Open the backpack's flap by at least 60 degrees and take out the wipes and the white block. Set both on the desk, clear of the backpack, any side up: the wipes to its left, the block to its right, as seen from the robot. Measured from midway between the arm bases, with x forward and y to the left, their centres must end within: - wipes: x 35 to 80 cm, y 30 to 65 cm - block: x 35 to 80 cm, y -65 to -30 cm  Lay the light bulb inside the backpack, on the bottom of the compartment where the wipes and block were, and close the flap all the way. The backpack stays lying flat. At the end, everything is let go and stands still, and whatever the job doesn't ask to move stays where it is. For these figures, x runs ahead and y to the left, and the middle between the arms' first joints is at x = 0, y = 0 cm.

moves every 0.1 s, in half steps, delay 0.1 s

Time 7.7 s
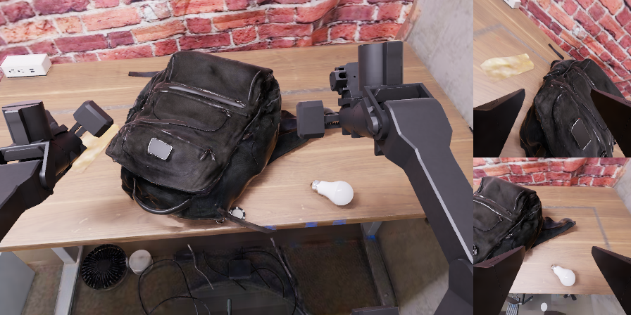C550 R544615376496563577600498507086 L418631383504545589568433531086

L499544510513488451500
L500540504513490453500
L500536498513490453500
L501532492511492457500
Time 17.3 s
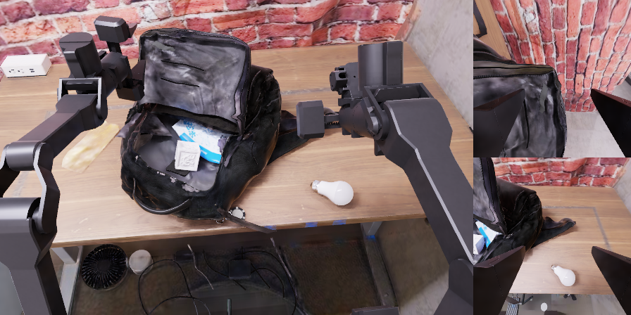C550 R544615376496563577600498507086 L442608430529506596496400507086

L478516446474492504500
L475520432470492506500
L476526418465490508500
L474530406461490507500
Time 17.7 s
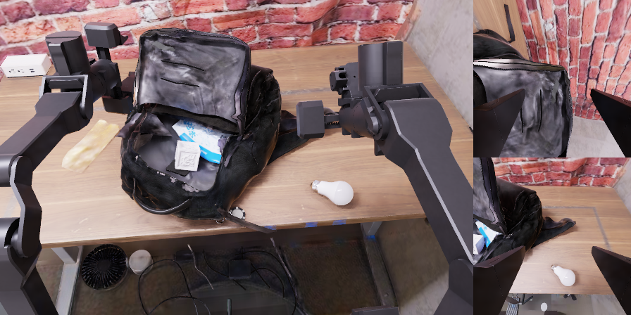C550 R544615376496563577600498507086 L437610418523524594498403526086

L473536396461490507500
L476538388461490507500
L478538386463492507500
L480536390465492508500
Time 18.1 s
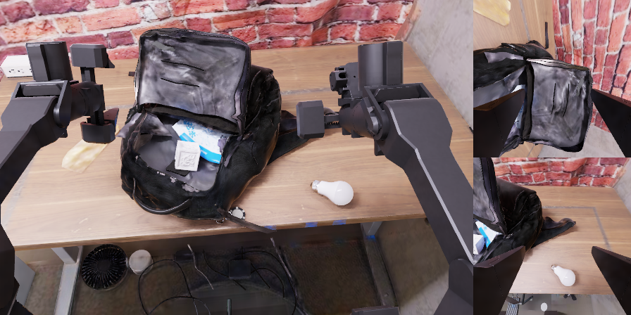C550 R544615376496563577600498507086 L432616397515549586501413550086

L485532399470494506500
L488530413474496504500
L491522433482498503500
L495512460490498503500
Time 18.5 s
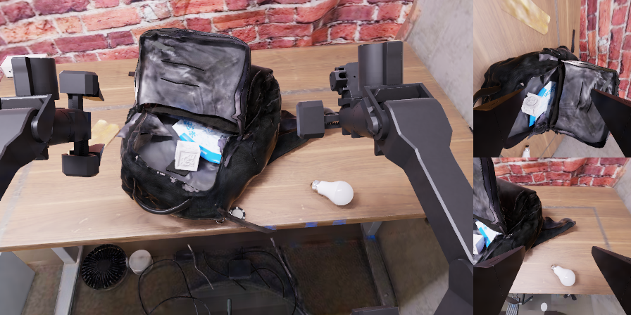C550 R544615376496563577600498507086 L430621379510565576502424565086

L499506484
L500502496
hold
hold
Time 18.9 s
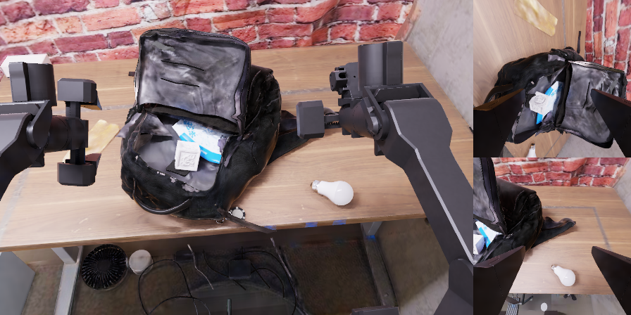C550 R544615376496563577600498507086 L429622374509568573503427568086

hold
R492502505498500502500
R469510520495498508500
R437520538491496513500
R404532551485494517500
R374544557481494521500
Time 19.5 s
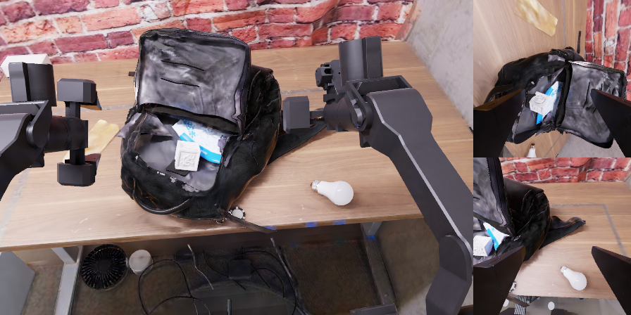C550 R535618381490567574599504509086 L429622374509568573503427568086

R348560554478494523500
R329574542476496522500
R320586526475496518500
R319592506475496514500
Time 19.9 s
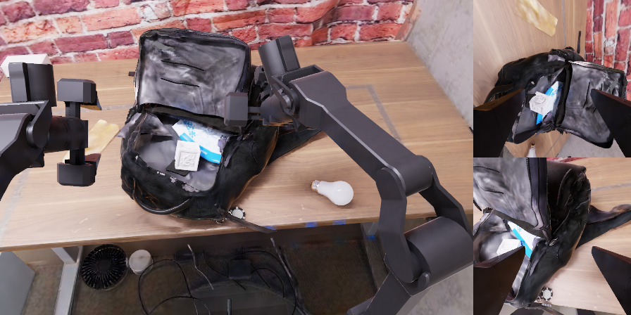C550 R504632390478575562597520511086 L429622374509568573503427568086

R334592491475498512500
R357584478479498509500
R393566477485500507500
R435540483492500503500
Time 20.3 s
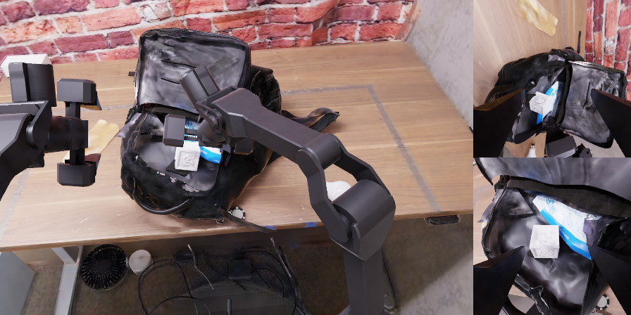C550 R473650387471582549596528508086 L429622374509568573503427568086

R474516494
R496500500
hold
hold
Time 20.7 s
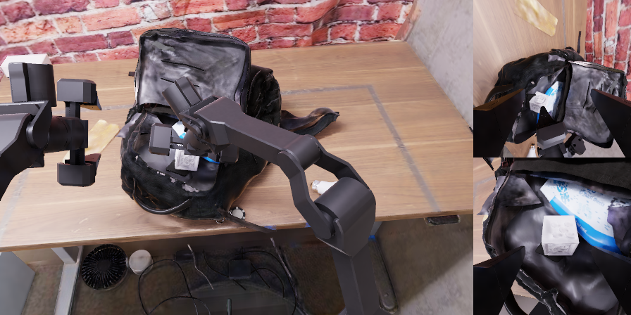C550 R467653386471583547595529507086 L429622374509568573503427568086

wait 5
R498508506500500500488
R495516512502502500488
R493520514
R493520512
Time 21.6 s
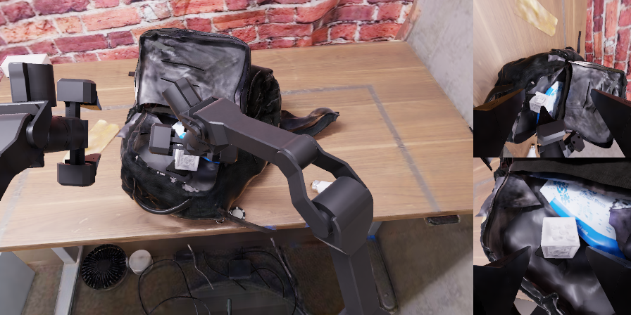C550 R467655387471583548595529507073 L429622374509568573503427568086

R495516510
R495512510
R497510508
R498510506
